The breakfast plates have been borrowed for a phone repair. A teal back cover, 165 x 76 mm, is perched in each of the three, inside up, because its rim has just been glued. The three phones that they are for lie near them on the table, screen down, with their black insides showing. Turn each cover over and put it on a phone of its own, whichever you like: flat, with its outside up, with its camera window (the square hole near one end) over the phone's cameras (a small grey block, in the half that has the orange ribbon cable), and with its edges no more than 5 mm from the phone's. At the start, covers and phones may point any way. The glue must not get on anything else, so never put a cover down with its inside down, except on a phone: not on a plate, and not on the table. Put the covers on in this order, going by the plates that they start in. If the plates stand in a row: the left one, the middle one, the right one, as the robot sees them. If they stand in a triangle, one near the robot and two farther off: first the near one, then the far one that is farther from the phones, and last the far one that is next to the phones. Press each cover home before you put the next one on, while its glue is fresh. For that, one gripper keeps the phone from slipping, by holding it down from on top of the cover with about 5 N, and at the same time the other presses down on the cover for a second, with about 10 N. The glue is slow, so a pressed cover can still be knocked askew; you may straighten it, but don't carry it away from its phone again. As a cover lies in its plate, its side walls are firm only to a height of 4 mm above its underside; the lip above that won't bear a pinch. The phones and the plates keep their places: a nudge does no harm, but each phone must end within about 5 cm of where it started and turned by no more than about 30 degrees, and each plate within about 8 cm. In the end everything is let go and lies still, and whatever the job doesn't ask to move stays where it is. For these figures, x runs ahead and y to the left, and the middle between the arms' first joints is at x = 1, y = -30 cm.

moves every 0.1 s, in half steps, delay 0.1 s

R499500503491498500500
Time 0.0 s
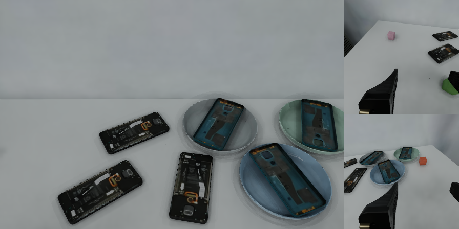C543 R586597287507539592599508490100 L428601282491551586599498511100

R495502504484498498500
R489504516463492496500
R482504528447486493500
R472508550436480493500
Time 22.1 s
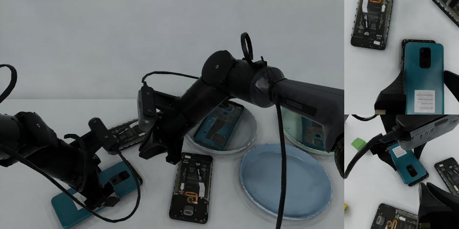C543 R487611337436576490486501599006 L469624328533591524559500419076

hold
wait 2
L501500506
L503500512
L505502515
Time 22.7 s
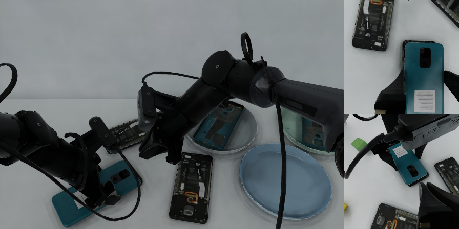C543 R487611337436576490486501599006 L470624329534591524559500419076

L506502513499502498490
L503506507
L503506501
L504510498
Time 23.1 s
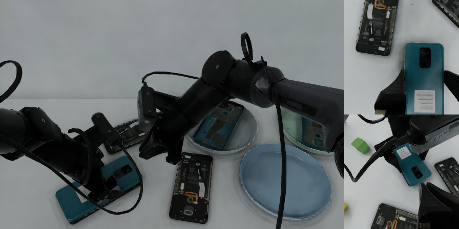C543 R487611337436576490486501599006 L470625332534591525558501419076

L503512497
L501510497
L499506498
hold
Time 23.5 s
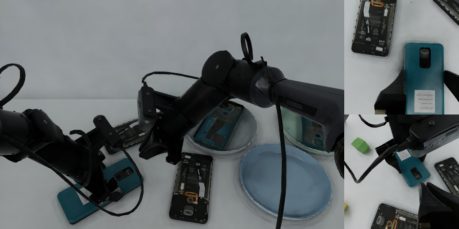C543 R487611337436576490486501599006 L471626332535591524558499418076

hold
hold
L499500498500500500514
L499500498500500500514
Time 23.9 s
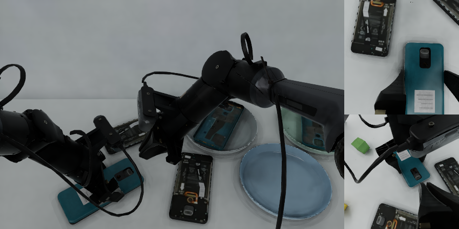C543 R487611337436576490486501599006 L471626332535591524558499418077

L499500498500500500510
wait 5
L499486498
L499470498
L495462493498500496500
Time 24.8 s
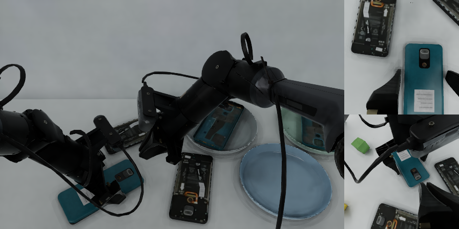C543 R487611337436577490486501599006 L471626332535591524558500418088

L492458492497500493500
R493502499 L485470487491500484460
R487506499 L482480479489500479460
R474512496 L479484477486500473460
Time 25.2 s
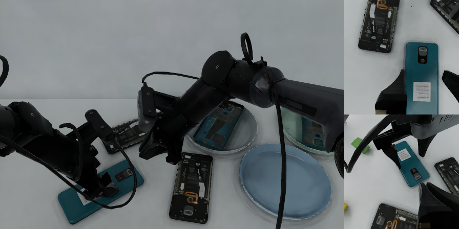C543 R487611337436577490486501599006 L468622331538590523559496420065

R462512497 L480488469485502471460
R454510499 L478490466485502470465
R452510499 L479492463482502469482
R454510500 L479494463482502469500
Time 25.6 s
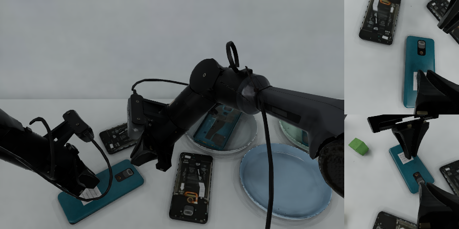C543 R482614335437577489485502599006 L463620328550585518559482421008

R456510500 L481498462479502468500
R459512501503500503500 L491502469485504476500
R461512502 L501504478489504485500
R466514502 L508506483494504492500
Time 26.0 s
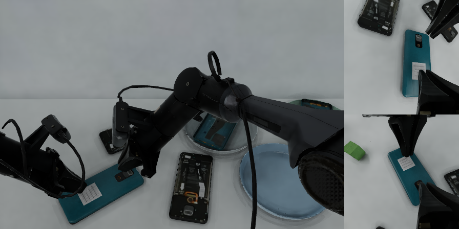C543 R476618334437577489484502599006 L459620325560579513557469424006

R470514502 L511508484496504495500
R477508503 L511508484496504495500
R483504505 L508510488496502495500
R488508507 L507510490494502496500
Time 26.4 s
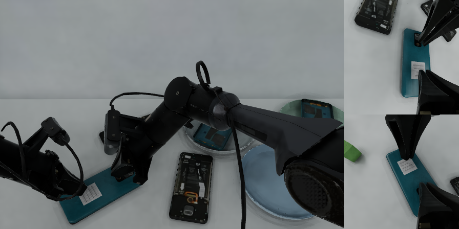C543 R472622333437577488484502599006 L459620324562578513556468423006

R492516506 L507510490495502498500
R493520505 L507510490
R493522503 L505510491
R496520500498500501500 L505518491
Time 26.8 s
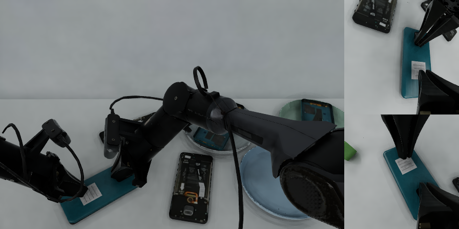C543 R472625334437577490485501599006 L459621324562578512556467424006

R498518496497500499500 L505526491
R507538490493500494500 L503526488
R511556486492498491500 L503522486493502499500
R511556486492498491500 L499528478490502502500
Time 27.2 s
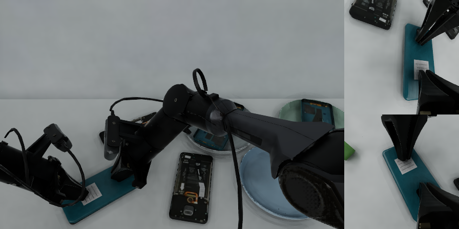C543 R472625334437577490485500599006 L459624324562578512556467424006

R511556486492498491500 L496538471486504504500
R511558486492500491500 L496538471486504504500
R513558485492500491500 L496538471486502504500
R511556486492500491500 L496538471486502504500
R511554486492498491500 L495540469486502504500
R511552486492500491500 L495538469486504504500
R510550487492500492500 L496536471486504504500
R510552487492500492500 L499534472488504503500
R511556486492498491500 L498532475488502503500
R513558485492498491500 L497534473488502503500
R512558484492498491500 L496536471486502504500
R513556485492500491500 L495540469486504504500
R511554486492500491500 L495540469486504504500
R511552486492500491500 L496538471486504504500
R511550486492500492500 L496536471488502503500
R511552486492498491500 L501518482494502501500
R511554486492498491500 L507498495497502497500
R503530492494500496500 L507486495497502497500
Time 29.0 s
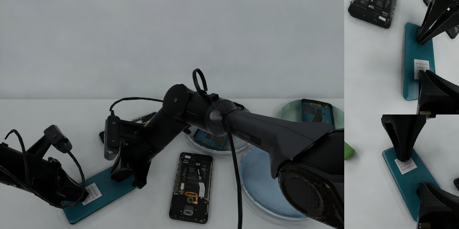C543 R472625334437577490484500599006 L459625324562578512556467424006

R496504500498502501500 L505472496
R496490500 L503452486
R496476500499502503500 L500434476
R504456494 L501446478
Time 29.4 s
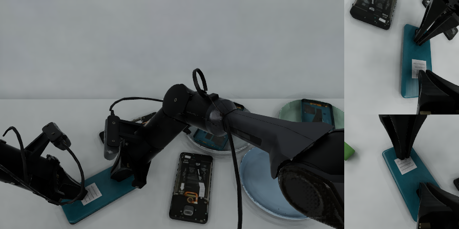C543 R471625334437577490485501599006 L459621323562578512556467424006

R510436489 L501468482
R509442490 L503488486
R506462493 L503492488
R503482497 L504494489
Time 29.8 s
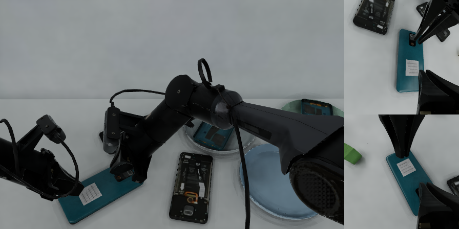C543 R472619333436576491485500599006 L459617322562578512556467424006

R503492497 L504494489
R501492497 L504492489
R501490497 L504492489
R501490497 L504492489
R501490497 L504494489
R501490497 L504494489
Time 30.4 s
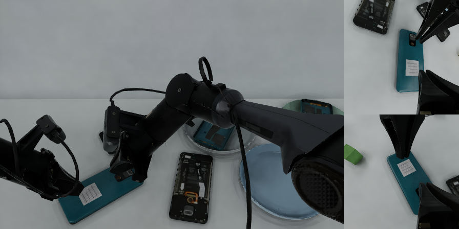C543 R472618333436576491485500599006 L459617322562578512556467424006

R501490497 L503494492
R499492498 L503494492
R499490498 L501494493
R499490498 L501494493
R500490500 L501494493
R500490500 L502496495
R500490500 L502496495
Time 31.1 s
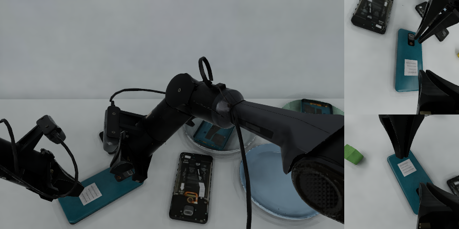C543 R472618333436576490485500599006 L459616321562577511555466424006

R500490500 L502496495
R500490500 L503496497
R500492500 L503496497
R500494500 L501496497
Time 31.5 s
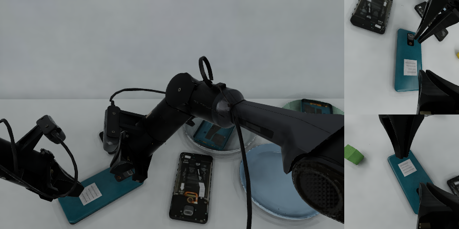C543 R472618333436576490485500599006 L459616321563577510555466424006

L501498497
L501498497
L501496497
L501496497
L501498497
L501498497
R512488503499506498500 L515496500499496503500
R527476506499512498500 L528496503499492507500
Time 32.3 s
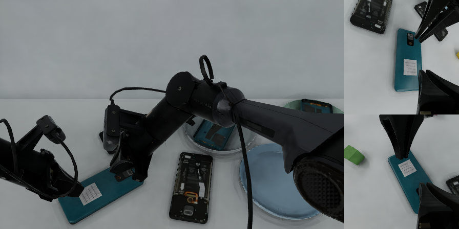C543 R473617333436576490485500599006 L459616321563577510555466424006

R570462515497534499500 L559492509496480517500
R611454530497554497500 L583492514494470522500
R644466548497572497540 L590490517493464525540
R656480558497582497540 L584490518495462524540
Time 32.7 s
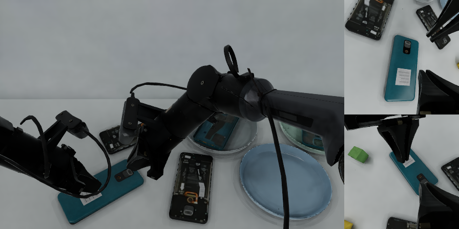C543 R485612332438578499502503600013 L469615322555583514565469431012

R661494558497586497540 L574486524499466522540
R663500557495588498540 L567482529502468519540
R663500557495588498540 L565482528504470518540
R666500556497588497530 L563484529503472516531
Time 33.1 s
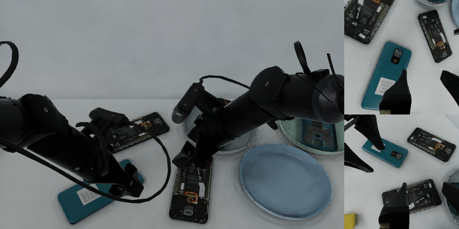C543 R511610340446581523547506588077 L482613323541589518579475444076

R668500555498586495514 L567494528501472517515
R667500553497584493500 L569502527499472518505
R662500551497582493500 L577512525497470519500
R659500548498580495500 L581518521496468521500
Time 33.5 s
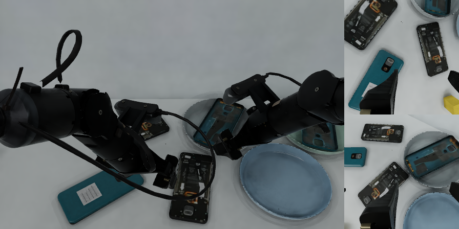C543 R537610347465584542582506557099 L493612327529593523589483457099

R653500546498578495500 L581522519496468521500
R651500545498576495500 L578524518496470521500
R653498546498576495500 L564520518497474519500
R658494551498578495500 L555518515499476518500
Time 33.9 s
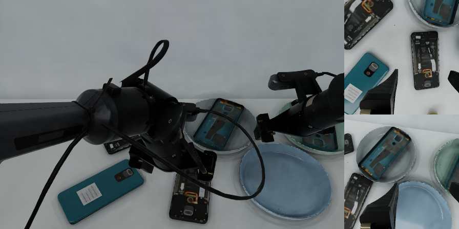C543 R562610353489586549599504516099 L506615330514596524596492473099

R639506544496568495500 L537514510501482513500
R619518537496556495500 L527510506502488510500
R580528528498538496500 L515506504502494505500
R554532524498524496500 L509504505
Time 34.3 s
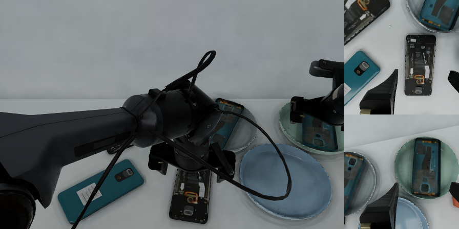C543 R583611360510587548598501479099 L512617331505597524598499482099

R532526519501514497500 L506502504
R521520517501508497500 L505502502
R514510516 L505502502
R509504516 L505502502
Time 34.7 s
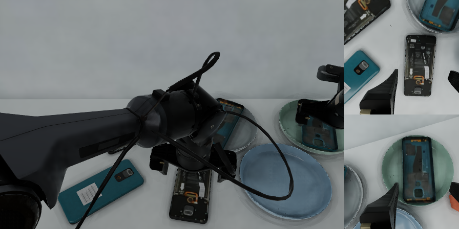C543 R588615361515588545596499471099 L512617331504597525599500484099

R508500514 L506502504
R506500513 L506502504
R506500513 L505502502
R506500513 L505500502
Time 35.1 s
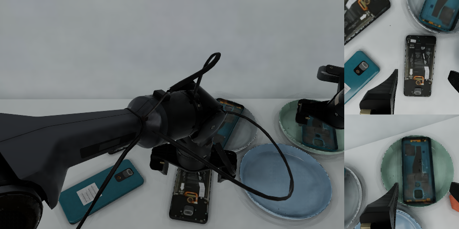C543 R588616361515588545595499470099 L512617331504597525599500483099

R506500513 L505500502
R506500513 L505500502
R505500511 L505500502
R503500507 L504502500
R502500504
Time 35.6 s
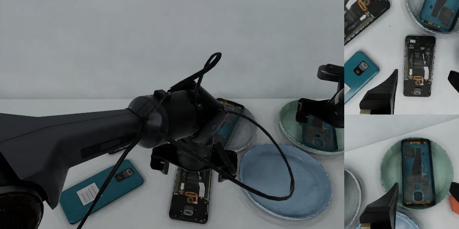C543 R589616362516587546595499470099 L513617331504597525599500483099

hold
hold
hold
L502532505499500498495
L503560507501500497495
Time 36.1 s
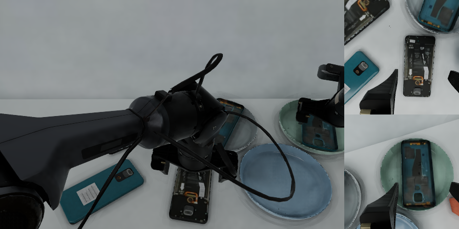C543 R589616362516587546595499470099 L513618331504597525599500483098

L502564505
L496556502
L496534500
L496520502
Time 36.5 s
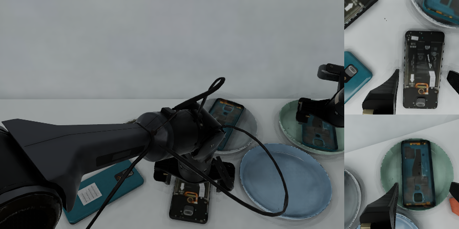C543 R589616362516587546595499470099 L513626331504597525599500483095

L497510503501498497475
L499508503501498497475
L497506503499500498487
L497506503
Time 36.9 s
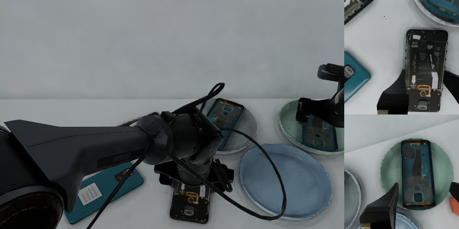C543 R589616362516587546595499470099 L513628331505597525599500483072

L497506503
L498506501
L500506500
L500506500
L501506502
L500506500
L497504497
L495504493
L490502487
L486500478
L484500479
